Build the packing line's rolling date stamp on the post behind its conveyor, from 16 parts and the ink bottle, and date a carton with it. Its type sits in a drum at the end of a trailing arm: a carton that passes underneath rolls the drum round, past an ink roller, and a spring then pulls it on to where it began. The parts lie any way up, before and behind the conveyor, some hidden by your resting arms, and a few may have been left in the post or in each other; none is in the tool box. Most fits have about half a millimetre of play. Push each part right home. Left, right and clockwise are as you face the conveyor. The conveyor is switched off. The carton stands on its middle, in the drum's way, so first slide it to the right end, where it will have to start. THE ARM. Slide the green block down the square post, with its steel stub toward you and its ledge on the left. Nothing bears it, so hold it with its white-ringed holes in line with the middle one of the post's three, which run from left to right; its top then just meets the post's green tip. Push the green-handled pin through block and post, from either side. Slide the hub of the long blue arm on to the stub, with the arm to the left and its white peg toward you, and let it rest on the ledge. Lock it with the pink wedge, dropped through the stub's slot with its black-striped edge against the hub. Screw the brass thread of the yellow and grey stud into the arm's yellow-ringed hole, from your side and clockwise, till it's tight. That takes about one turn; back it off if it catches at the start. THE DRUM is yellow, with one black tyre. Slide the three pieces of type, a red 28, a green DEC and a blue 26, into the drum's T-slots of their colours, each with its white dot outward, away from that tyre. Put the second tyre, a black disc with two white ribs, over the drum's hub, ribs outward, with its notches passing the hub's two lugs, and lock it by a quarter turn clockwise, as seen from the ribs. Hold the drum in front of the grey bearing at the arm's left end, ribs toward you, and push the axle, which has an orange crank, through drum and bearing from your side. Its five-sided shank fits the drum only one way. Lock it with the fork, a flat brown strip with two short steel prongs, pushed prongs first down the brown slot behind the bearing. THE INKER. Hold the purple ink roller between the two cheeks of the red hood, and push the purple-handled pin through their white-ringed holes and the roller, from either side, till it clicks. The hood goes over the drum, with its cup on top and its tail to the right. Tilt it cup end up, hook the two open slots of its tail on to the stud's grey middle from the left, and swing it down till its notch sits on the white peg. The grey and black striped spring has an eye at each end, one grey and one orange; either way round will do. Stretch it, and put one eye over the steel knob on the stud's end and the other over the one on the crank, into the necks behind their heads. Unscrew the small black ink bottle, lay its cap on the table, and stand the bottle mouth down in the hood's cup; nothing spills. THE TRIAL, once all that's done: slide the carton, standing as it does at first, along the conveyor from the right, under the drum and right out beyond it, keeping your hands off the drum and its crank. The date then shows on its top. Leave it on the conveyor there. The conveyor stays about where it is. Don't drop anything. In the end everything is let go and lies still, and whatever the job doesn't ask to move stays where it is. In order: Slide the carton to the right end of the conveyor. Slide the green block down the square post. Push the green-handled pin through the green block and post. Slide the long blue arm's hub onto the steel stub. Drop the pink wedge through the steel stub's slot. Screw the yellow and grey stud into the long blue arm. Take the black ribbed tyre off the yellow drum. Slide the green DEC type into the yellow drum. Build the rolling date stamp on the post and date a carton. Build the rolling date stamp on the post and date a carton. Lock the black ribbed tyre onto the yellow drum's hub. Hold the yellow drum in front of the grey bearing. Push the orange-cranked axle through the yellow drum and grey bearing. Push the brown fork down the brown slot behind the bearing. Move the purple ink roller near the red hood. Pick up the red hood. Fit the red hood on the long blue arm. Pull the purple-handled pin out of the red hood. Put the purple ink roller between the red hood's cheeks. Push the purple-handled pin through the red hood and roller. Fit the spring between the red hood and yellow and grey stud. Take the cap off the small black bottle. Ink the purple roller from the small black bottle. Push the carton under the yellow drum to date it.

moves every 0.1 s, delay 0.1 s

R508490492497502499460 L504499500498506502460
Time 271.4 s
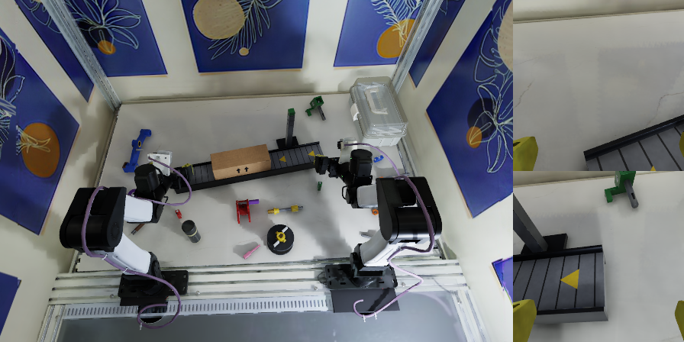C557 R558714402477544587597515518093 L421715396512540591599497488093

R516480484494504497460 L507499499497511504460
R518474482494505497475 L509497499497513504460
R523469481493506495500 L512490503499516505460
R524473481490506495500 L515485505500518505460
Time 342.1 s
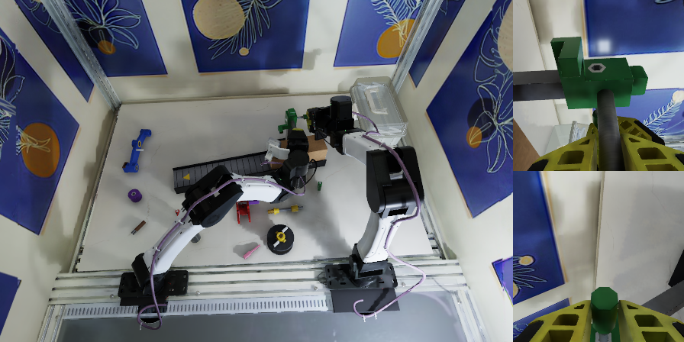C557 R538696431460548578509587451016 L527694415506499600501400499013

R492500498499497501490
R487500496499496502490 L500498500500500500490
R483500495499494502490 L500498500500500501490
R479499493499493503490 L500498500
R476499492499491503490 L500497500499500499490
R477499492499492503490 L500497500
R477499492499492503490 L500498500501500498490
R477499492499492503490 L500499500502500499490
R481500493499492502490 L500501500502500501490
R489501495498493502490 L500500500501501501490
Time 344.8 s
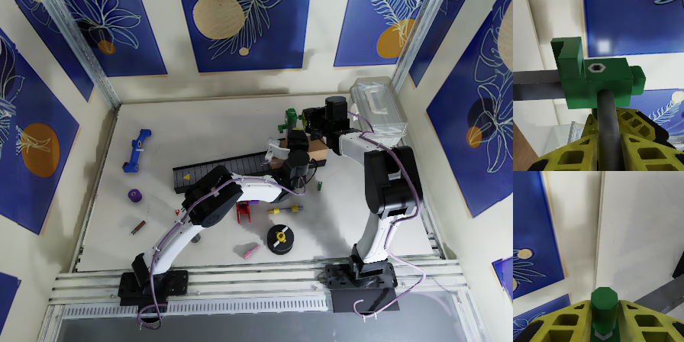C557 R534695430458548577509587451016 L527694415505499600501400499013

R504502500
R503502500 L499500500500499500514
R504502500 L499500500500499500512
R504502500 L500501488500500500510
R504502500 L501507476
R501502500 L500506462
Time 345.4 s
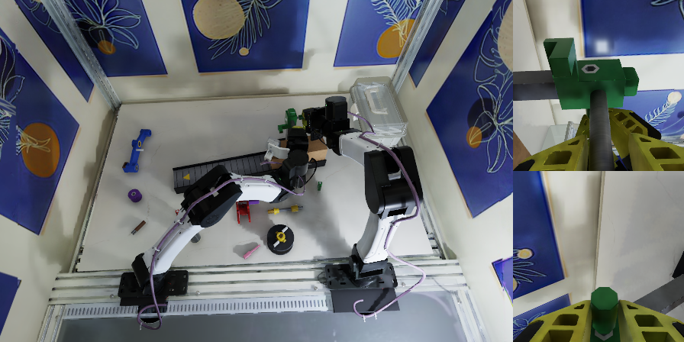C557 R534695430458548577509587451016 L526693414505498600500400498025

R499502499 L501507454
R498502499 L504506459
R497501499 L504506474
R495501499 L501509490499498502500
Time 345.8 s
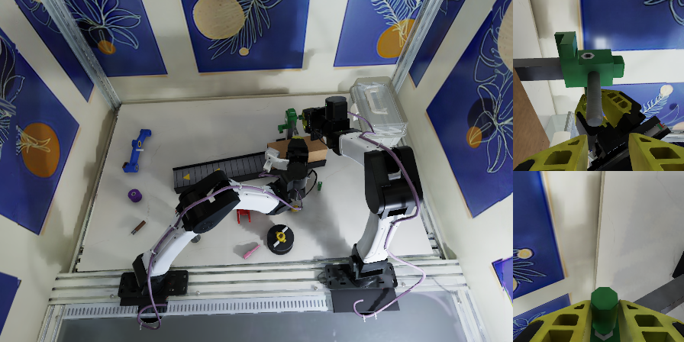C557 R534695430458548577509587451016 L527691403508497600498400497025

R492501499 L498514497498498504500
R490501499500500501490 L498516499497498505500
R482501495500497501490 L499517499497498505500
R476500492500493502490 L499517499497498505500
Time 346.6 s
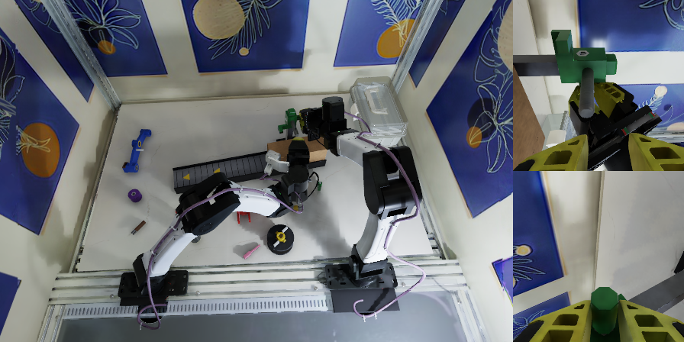C557 R531695430457548577510587451016 L526690401506496600497400497025

R467498486499487505490 L501513500498500504500
R467498486499486505490 L501512500498500503500
R467498486499486505490 L501510500
R467498486499486505490 L501508500
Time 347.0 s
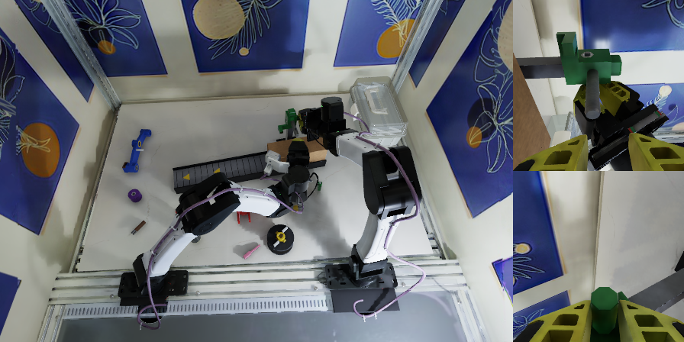C557 R530695429457548577510587451016 L526691401505498600499400498025

R467498486499486505490 L501507500
R467498486499486505490 L501507501
R467498486499486505490 L501506500
R467498486499486505490 L501504500
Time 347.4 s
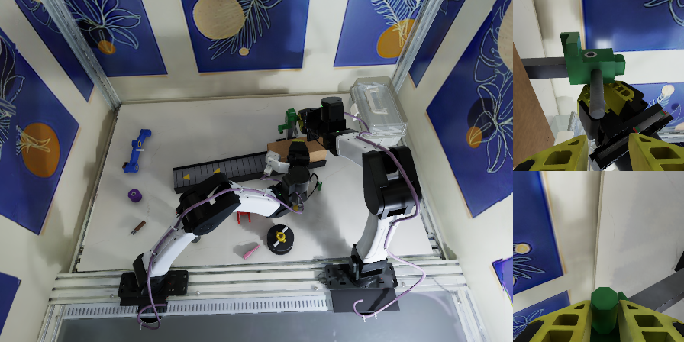C557 R530695429457548577510587451016 L526693401505499600501400498025

R467498486499486505490
R467498486499486505490
R467498486499486505490
R467498486499486505490 L500498501
R467498486499487505490 L500498500
R467498486499486505490
R467499486499486505490
R467498486499486505490
R467498486499487505490
R467498486499486505490 L500498501
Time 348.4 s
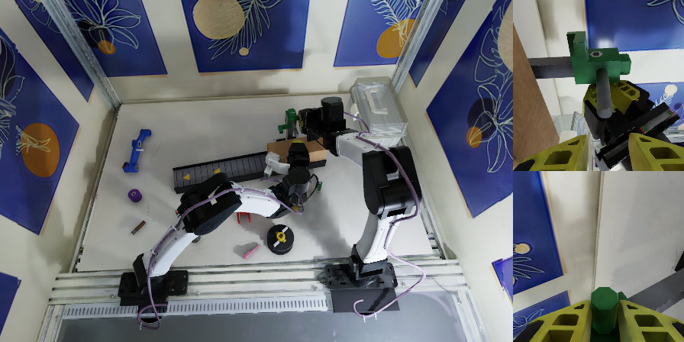C557 R530695429457548577510587451016 L526694401505499600501400499025

R467498486499486505490
R467498486499486505490
R467498486499486505490
R467498486499486505490
R467498486499486505490
R467498486499486505490
R467498486499486505490
R467498486499486505490
R467498486499486505490
R467498486499487505490
R467498486499486505490
R467498486499487505490
R467498486499486505490
R467498486499486505490
R467498486499487505490
R467498486499487505490
R467498486499486505490
R467498486499486505490
R467498486499486505490
R469499487499487505514 L485499500499501505500
R472499488499487505512 L470497501498502509500
R474499489499487505510 L465496500498503511500
R482495488500490504500 L458483502499505511500
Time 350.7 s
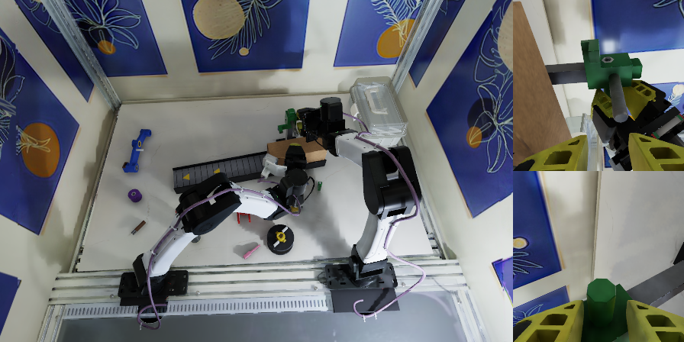C557 R529696428454548575510586451027 L522699401505502600507400502025

R484493484500490504500 L460471502500507511500
R486491480500490504500 L459472498499509512500
R489487475500491503500 L459476498499509513500
R492483472500492503500 L459484497497510515500
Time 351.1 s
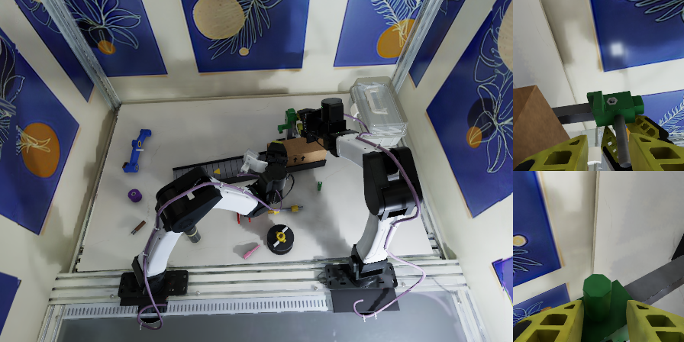C557 R529696427453548574510586450027 L507695402506506600517402505025

R495481471500492502500 L460490496497510517500
R494484478501493502500 L460493495496510518500
R493489485501493501500 L460494494496510518500
R495495492501496500500 L459495494496511517500
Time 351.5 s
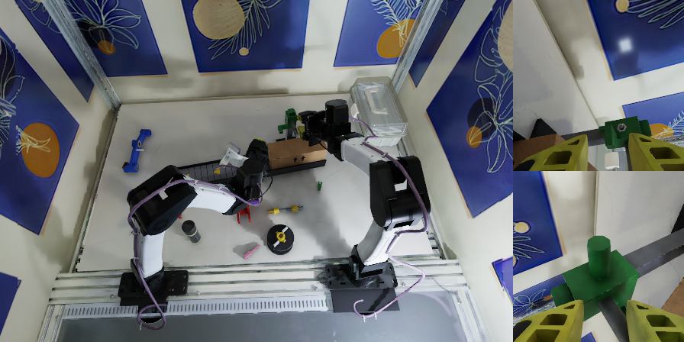C557 R528691421448547571510586451027 L492694403509511599531405508025

R500499495 L459497494496511517500
R500499495 L459499493496511517500
R500499495 L461500492496511518500
R500500495 L461502491496511518500
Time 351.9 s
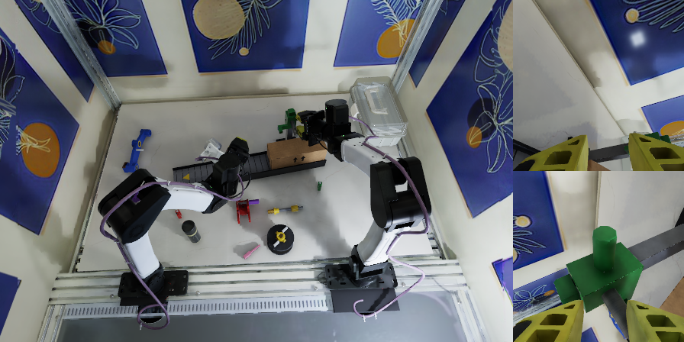C557 R527691420447546571510587451027 L477694403511518598545411511025

R500500496 L461502491496512518500
R500500497 L461503490496512518500
L461504490496512518500
L463505489496512518500
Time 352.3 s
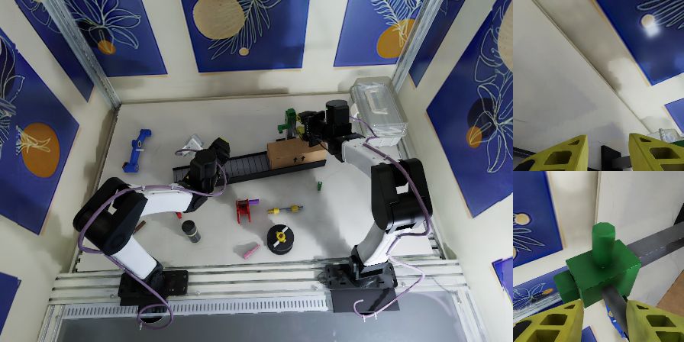C557 R528690419447546571511587452027 L462695403512525596559420513025

L463506489496512518500
L463507488496513518500
L464508488496513517500
L465508488496513517500
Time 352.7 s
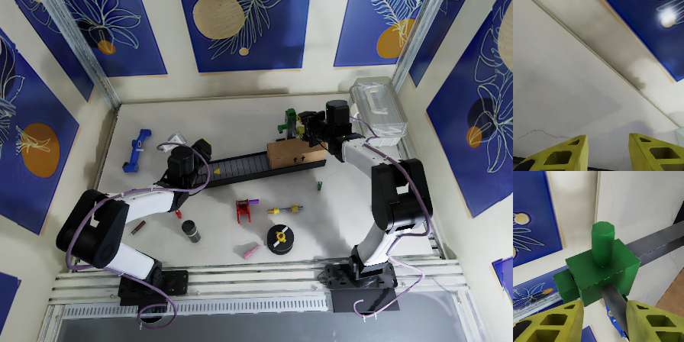C557 R528690419447546571511587452027 L446696403512532594571431515025

L466508487495514517500
L466508487495514517500
L467508487496514517500
L483505487498513513500
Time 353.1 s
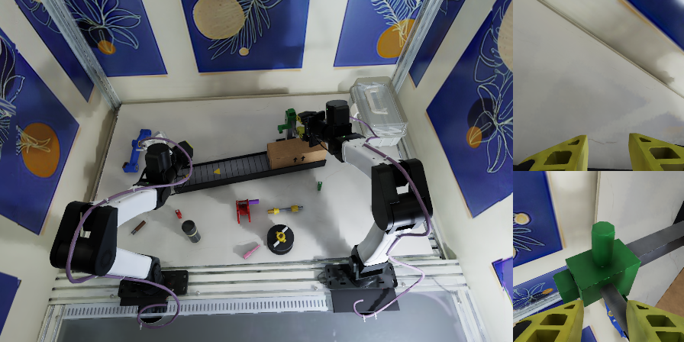C557 R528690419447546571511587452027 L431699402511540591581443516025

L484505488498513513500
L478503489498513513500
L470502490498513514500
L478497493500510511500
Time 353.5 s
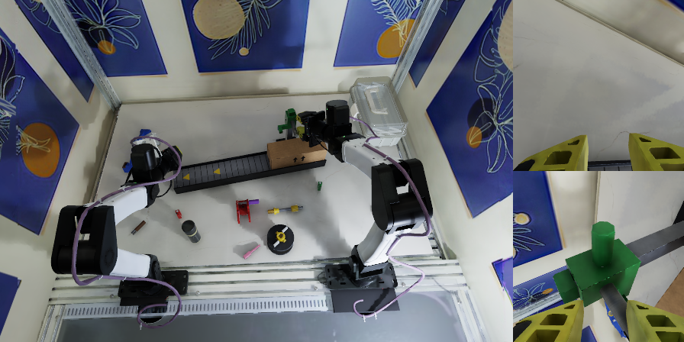C557 R528690419447546571511587452027 L420704400511548587588454515025

L483494495501512512500
L480493498502513513500
L471495499501513514500
L478496499501511511500
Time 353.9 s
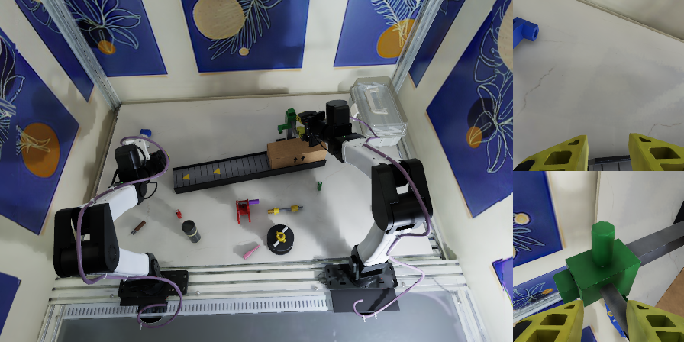C557 R528690419447546571511587452027 L409705399509552585593465512025

L482501498500512511500
L479505497499513512500
L472506497498513513500
L479502498499510510500
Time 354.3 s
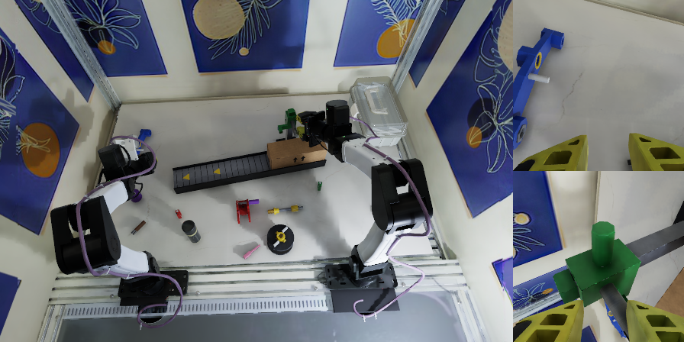C557 R528690419447546571511587452027 L399707398507556583597476509025

L481503498500512511500
L481504498499512511500
L478506499499512511500
L479504498499510510500
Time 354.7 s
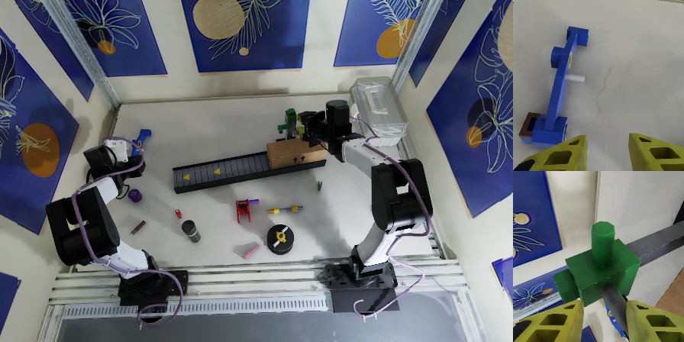C557 R528690419447546571511587452027 L388710397504560580599486505025

L486503499500510508500
L491501500501510507500
L493501500501509505500
L495500500501508504500
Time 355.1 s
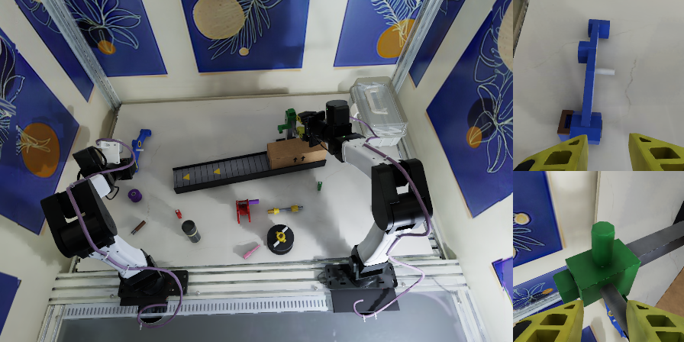C557 R528690419447546571511587452027 L380713397502562578600495502025

L497499500501508503500
L499498501502507503500
L499498501502507503500
L499499501501506502500
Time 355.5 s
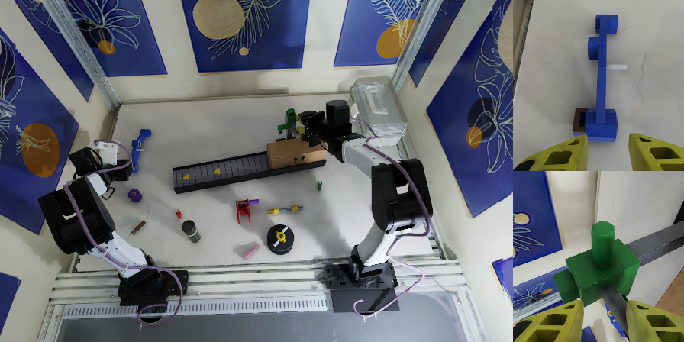C557 R528690419447546571511587452027 L377714396501564577600499500025

L499498501502506502500
L501496501502506501500
L504496500502505500500
L505495501502505499500
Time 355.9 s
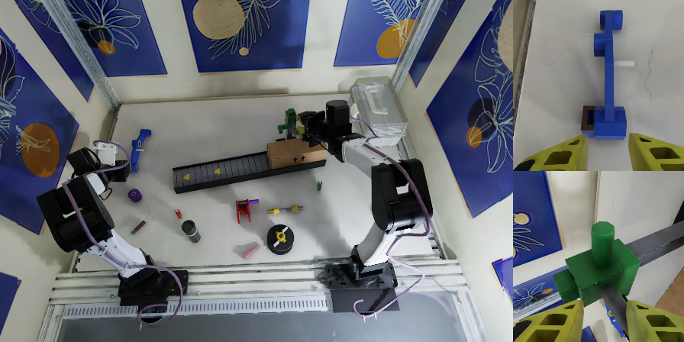C557 R528690419447546571511587452027 L375715396500564577600501498025

L506495501502505499500
L506495501502505499500
L506496501502505499500
L505496501502504499500
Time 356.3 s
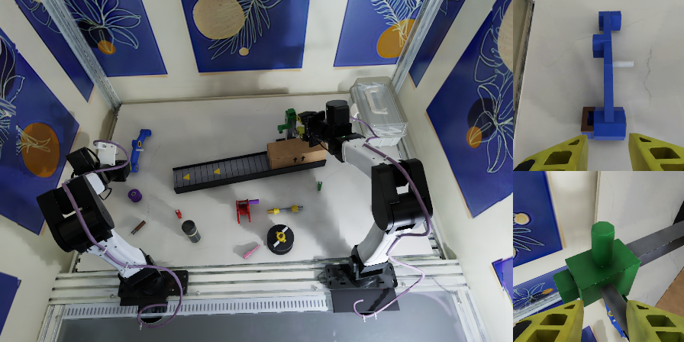C557 R528690419447546571511587452027 L376714396502564577600501497025

L504497501502502499500
L502498501
L501498500
hold
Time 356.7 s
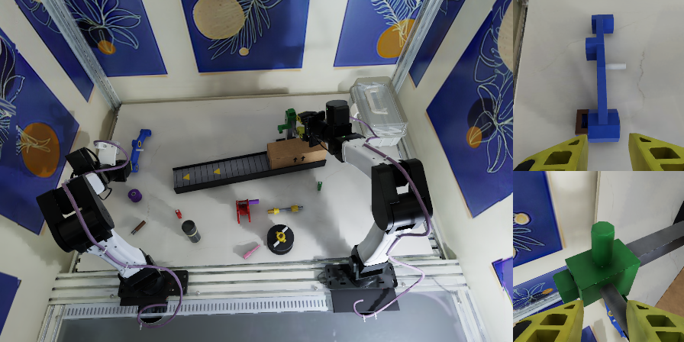C557 R528690419447546571511587452027 L377714397504563578600500494025

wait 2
L501506511
L502513523501501500500
L501520533
L500520538
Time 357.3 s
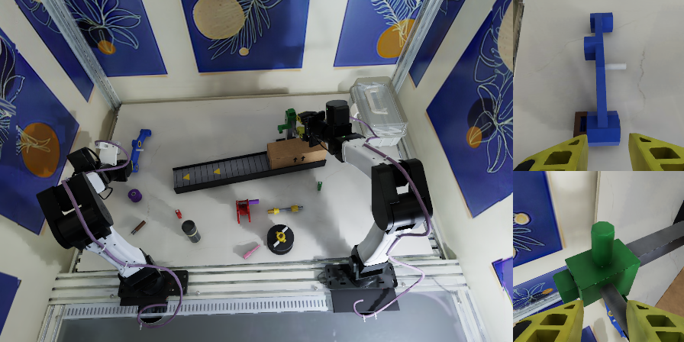C557 R528690419447546571511587452027 L377717399506564577600499493025

L498511532503498502500
L495505528504497503500
L493503525504496503500
L494506523503496503500
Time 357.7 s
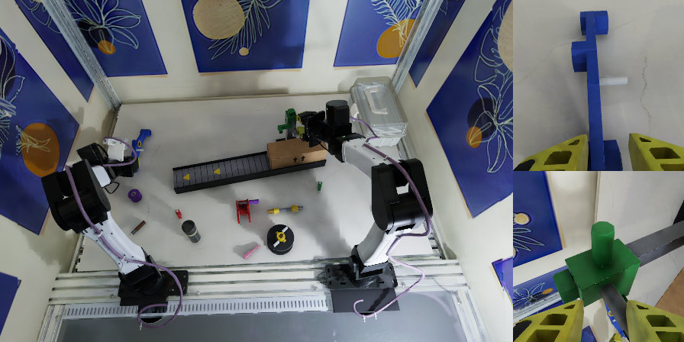C557 R528690419447546571511587452027 L378722407509563577599498490025

L495508520502496502500
L496505515502496502500
L495504514502496502500
L495503514502496502500
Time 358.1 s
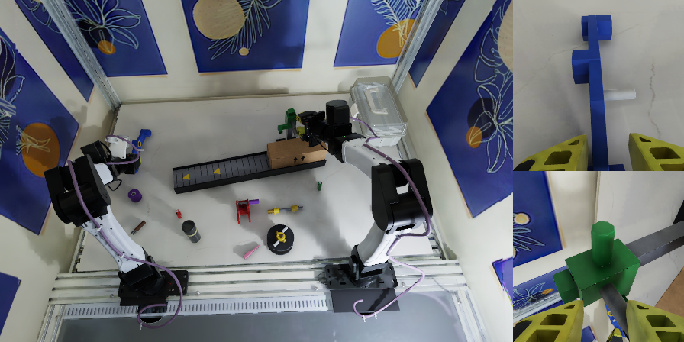C557 R528690419447546571511587452027 L378725411509563577600498490025

L495505515501496502500
L496506514501496502500
L496507513501496502500
L496505511501496502500
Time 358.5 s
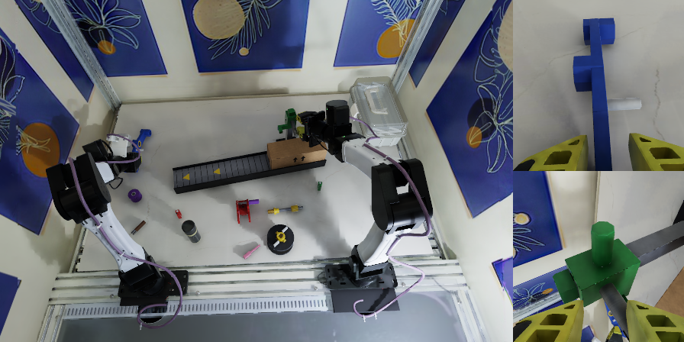C557 R528690419447546571511587452027 L378726413509562578600498491025

L496503510501497502500
L496501508501497502500
L496501508501497502500
L496502507501497502500
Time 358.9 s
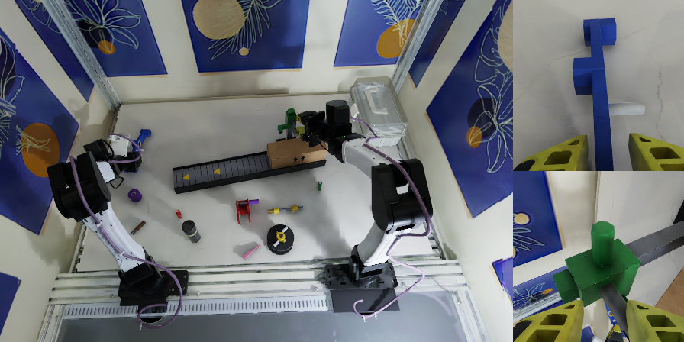C557 R528690419447546571511587452027 L378726414508562578600498491025

L496502506501497502500
L497502505501497502500
L497501504
L498500502
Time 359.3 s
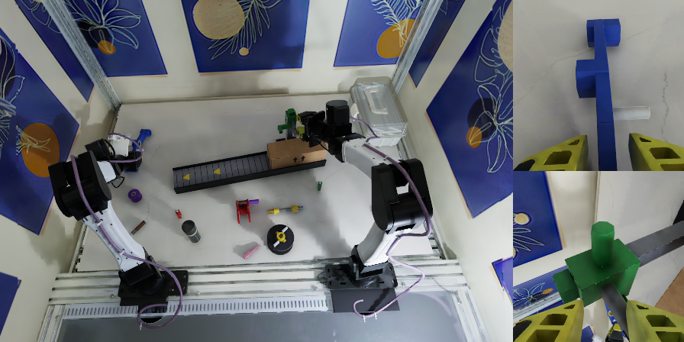C557 R528690419447546571511587452027 L378727415506562578600500492025

hold
hold
hold
hold
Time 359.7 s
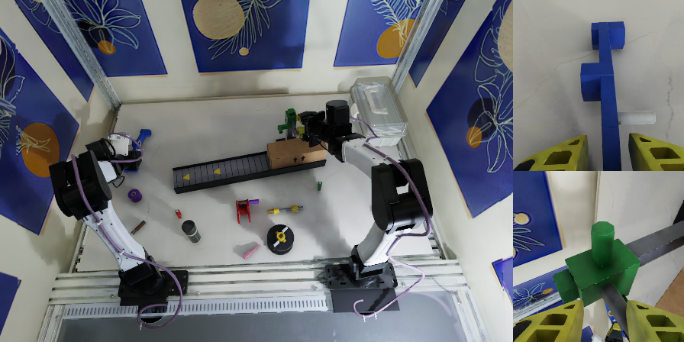C557 R528690419447546571511587452027 L377727416505561579600501494025

hold
L501500499499500500476
L501500499499500500476
L501500499499500500491
L501501499499500499491
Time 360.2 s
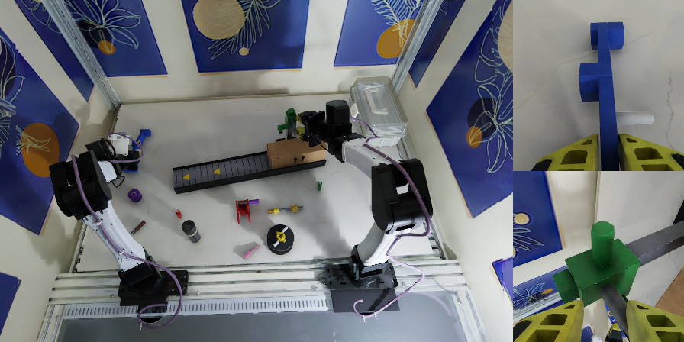C557 R528690419447546571511587452027 L377727416504561579600501494010

L501501499499500500491
L500500499
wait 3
R512498492501497492500 L501489499
R524497484502495484500 L501478499
R531495478503494479500 L515473496500505500491
R536493478505494476500 L529469492501509500491
R538496485505497477500 L535468492503512500491
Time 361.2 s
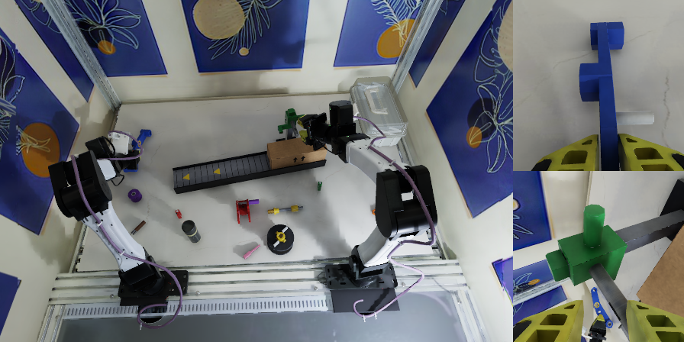C557 R529689413445551566523585453027 L378725415506564577600499493010

R539500488504498476500 L542468493505515501491
R538502488504499476500 L546472491506517500491
R540499488505499476500 L551475490506518500491
R535496494505501480500 L541478492506516499491
